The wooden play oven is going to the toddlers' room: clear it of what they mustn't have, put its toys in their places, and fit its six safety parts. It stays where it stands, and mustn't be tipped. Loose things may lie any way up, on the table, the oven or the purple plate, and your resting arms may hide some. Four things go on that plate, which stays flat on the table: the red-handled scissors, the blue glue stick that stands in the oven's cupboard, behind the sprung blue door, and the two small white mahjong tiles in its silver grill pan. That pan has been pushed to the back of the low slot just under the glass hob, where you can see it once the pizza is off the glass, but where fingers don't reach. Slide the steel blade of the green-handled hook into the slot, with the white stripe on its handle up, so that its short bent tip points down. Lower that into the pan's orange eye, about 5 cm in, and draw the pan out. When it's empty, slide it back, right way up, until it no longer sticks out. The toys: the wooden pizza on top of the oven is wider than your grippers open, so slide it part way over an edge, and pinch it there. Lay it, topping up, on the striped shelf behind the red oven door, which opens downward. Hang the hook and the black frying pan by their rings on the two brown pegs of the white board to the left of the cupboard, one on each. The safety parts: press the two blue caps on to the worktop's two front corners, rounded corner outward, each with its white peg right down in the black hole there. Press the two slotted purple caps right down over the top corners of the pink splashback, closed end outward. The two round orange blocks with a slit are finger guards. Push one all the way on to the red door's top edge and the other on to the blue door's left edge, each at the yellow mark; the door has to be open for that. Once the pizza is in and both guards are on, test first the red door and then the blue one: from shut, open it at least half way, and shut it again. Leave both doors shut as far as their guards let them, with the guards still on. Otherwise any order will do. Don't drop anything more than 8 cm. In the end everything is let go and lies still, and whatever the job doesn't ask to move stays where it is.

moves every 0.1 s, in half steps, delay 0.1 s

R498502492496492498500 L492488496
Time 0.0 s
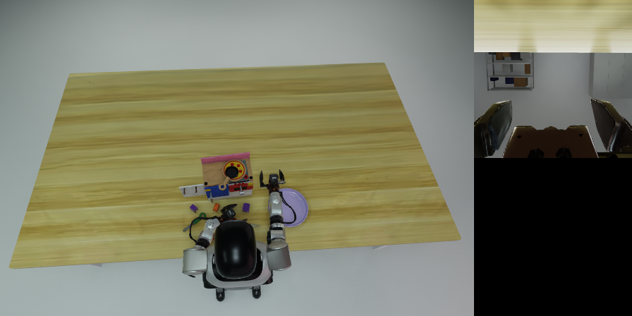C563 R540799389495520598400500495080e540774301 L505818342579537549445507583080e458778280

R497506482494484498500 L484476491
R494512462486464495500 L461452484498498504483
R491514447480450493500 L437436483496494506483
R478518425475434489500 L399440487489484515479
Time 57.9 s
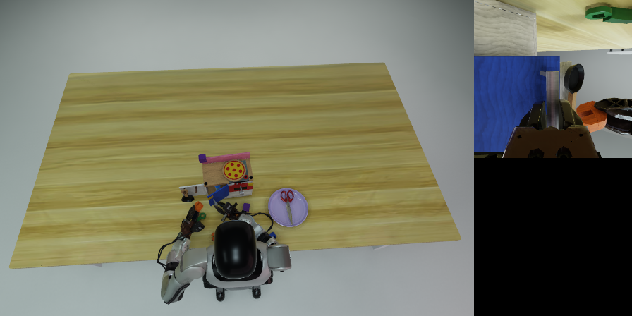C563 R473798345417517552447500415011e539778287 L455790340532506595463409518019e439766257

L509472512535526560490
L509476514528520549490
L509478514524516541490
L511484519515508523490
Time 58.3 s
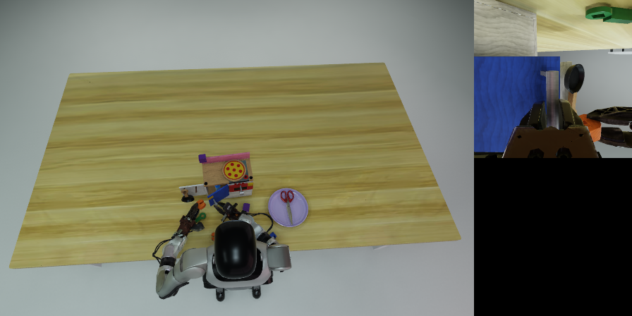C563 R473798345417517552447500415011e539778287 L458786341545502589495400505019e436765261

L515488521509504510490
L511492515
L504494508
L498494506
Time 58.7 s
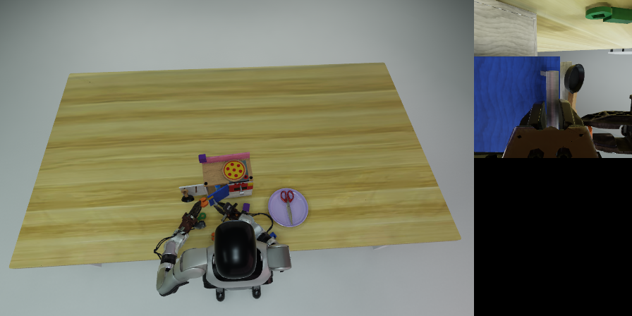C563 R473798345417517553447500415011e539778287 L460785343548501588499400502019e436766262

L496496506
L496494506
L496494506
L496496506
L496496504
L496498502
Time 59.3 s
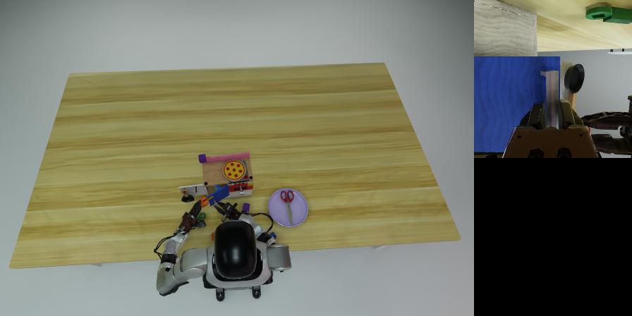C563 R473798345417517553447500415011e539778287 L460785343547501588499400502019e436766263

hold
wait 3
L504500502500500502490
L508500504
L512500507
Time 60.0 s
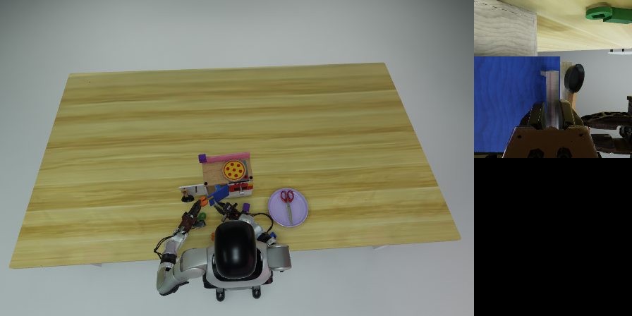C563 R473798345417517553447500415011e539778287 L460785344546501589499400501019e436766263

L516500507
L518502507
L518502507
L514500505
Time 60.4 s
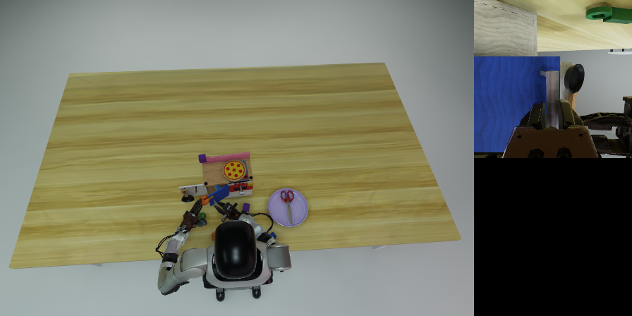C563 R473798345417517553447500415011e539778287 L462785345546501589499400501019e436767263

L510500502
L506498502
L506498502
L504498502
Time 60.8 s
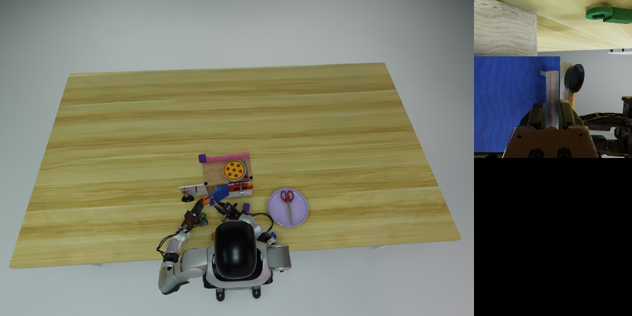C563 R473798345417517553447500415011e539778287 L462785345547501589500400502019e437767264

L504498502
L504498500
L504498500
L504498500
L504498500
L504498500
L504498500
L504498500
L510498504
L514498507
L520498509
L522498509
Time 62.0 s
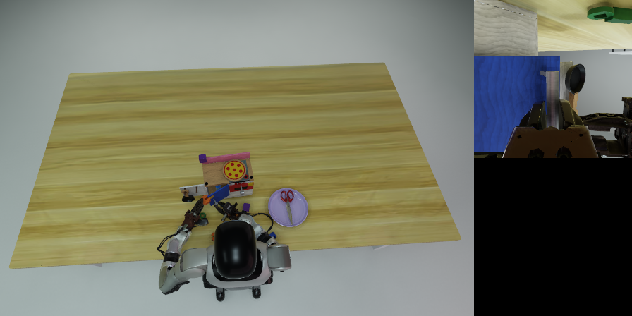C563 R473798346417517554446500416011e539778287 L463785346545502589500400502019e437768264

R498500496 L522498509
R496500494 L520498509
R494500492 L518498505
R494500492 L516498503
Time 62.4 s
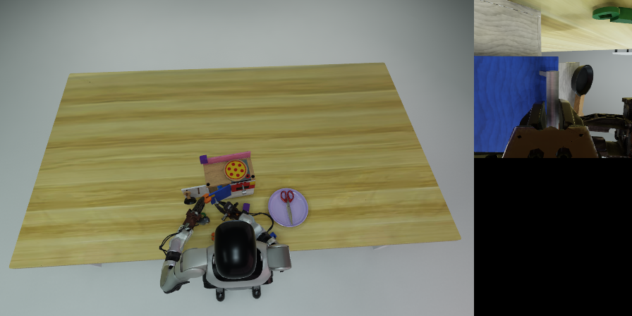C563 R474798347418517555444500417011e540778287 L464785347545501590501400501019e438768265

R493500490 L514498501500506500490
R493500490 L514498501500506500490
R493500490 L514498501500506500490
R493500490 L514498501
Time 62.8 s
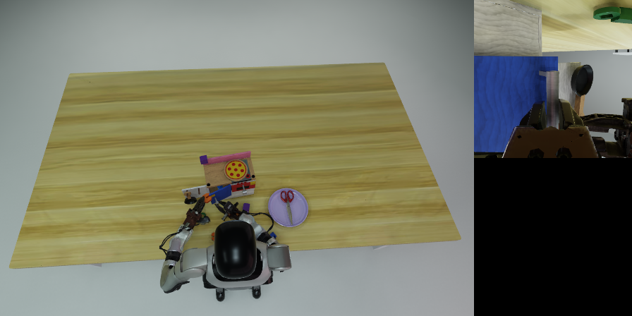C563 R474798347418517555444500417011e540778287 L464785348545502589501400501019e438768265

R493500490 L514498501
R493500490500494502490 L512498501
R493500490 L514498501
R493500490 L512498501
R493500490 L514498499
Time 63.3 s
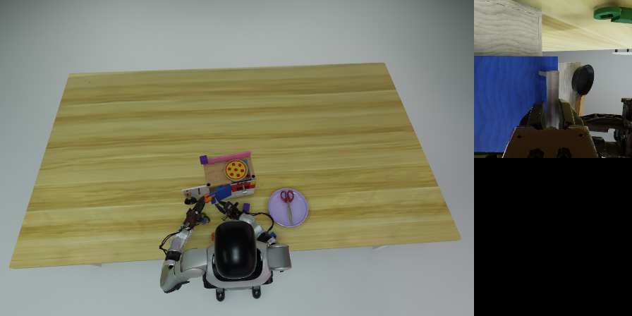C563 R474798347418517555445501417011e540778287 L464785348545502589501400501019e437768265

R493500490 L514498499
R493500490 L514498499
R493500490 L510498500500512498490
R493500490 L504498500500518498490
R493500490 L500500500500524498490
R493500490 L494500500498526496490
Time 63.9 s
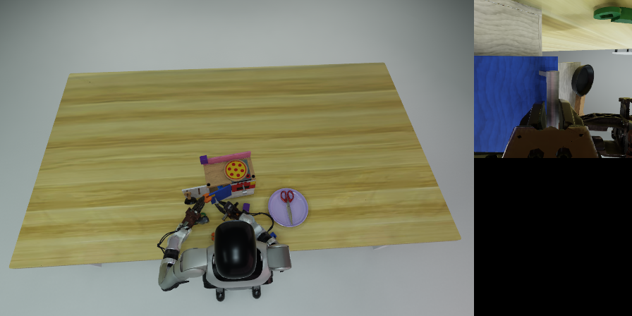C563 R474798347418517555445501417011e540778287 L464785348552502585503400501019e435767268

R493500490 L492500498498522496490
R493500490 L488502497498518496490
R492500492 L492504496498508496490
R492500492 L494504496
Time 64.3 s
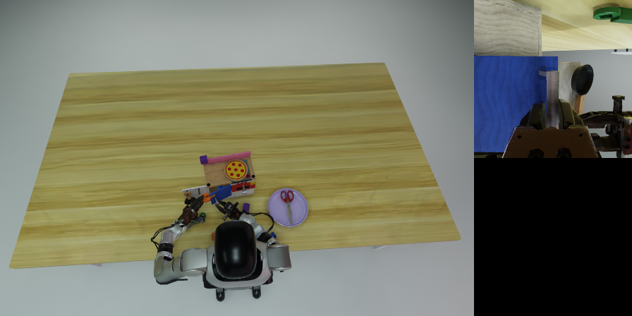C563 R474798347418517554445501417011e540778287 L463785348561501579501400500019e432765272

R492500492 L498502496
R492500492 L496502498
R492500492 L496502498
R492500492 L496504498
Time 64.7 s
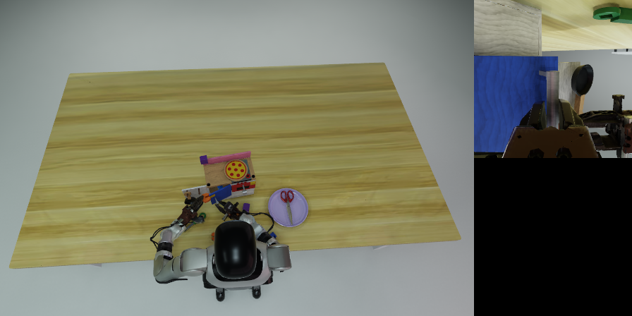C563 R474798347418517554445501417011e540778287 L463785348562501579501400501019e432765273

R492500492
R492500492
R492500492
R492500492
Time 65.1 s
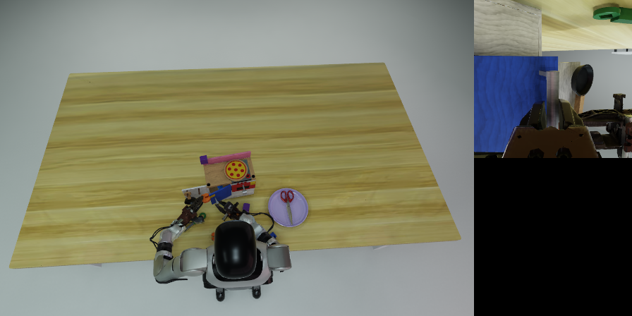C563 R474798347418517554445501417011e540778287 L462785348562501579501400501019e432765273

R492500492
R492500492
R492500492
R492500492 L504500500
R492500492 L506500500498496500490
R492500492 L510500502
R492500492 L512494505
R492500492 L514494505
R492500492 L514494503
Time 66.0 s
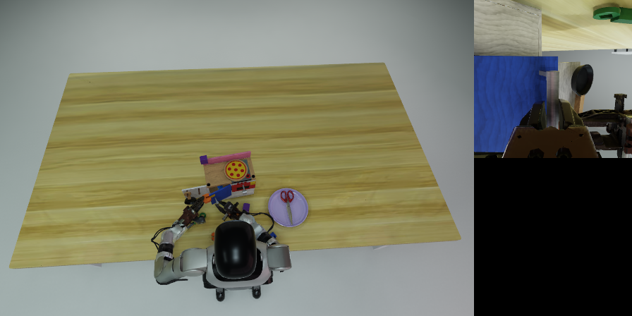C563 R474798347418517554445501417011e540778287 L464785348560502580501400502019e433765272

R492500492 L514494501502502496490
R492500492 L514494499
R492500492 L514494501
R492500492 L516494505502504496490
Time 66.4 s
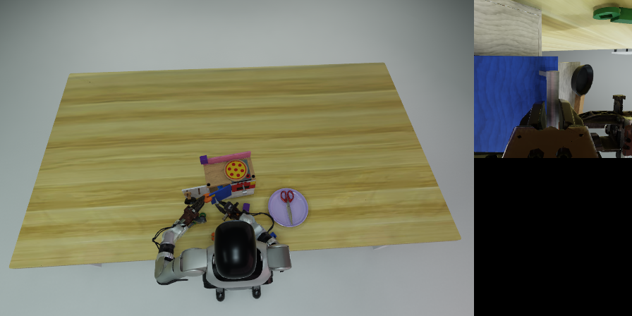C563 R474798347418517554445501417011e540778287 L464785348560502580501400502019e433766272

R492500492 L514494505502504496490
R492500492 L514494503502504496490
R492500492 L510494500
R492500492 L510494500
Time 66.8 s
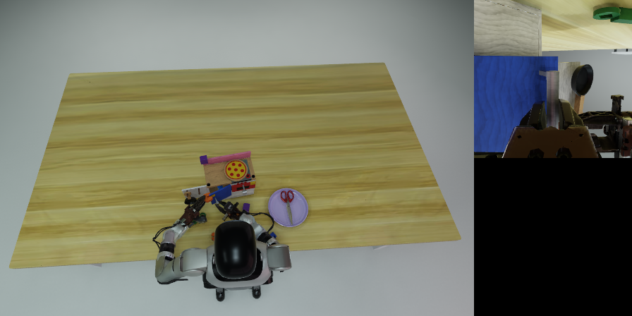C563 R474798347418517554445501417011e540778287 L465785349560501580500400502019e433766272

R492500492 L510494500
R492500492 L508494500
R492500492 L506496500
R492500492 L506496500
R492500492 L504496500
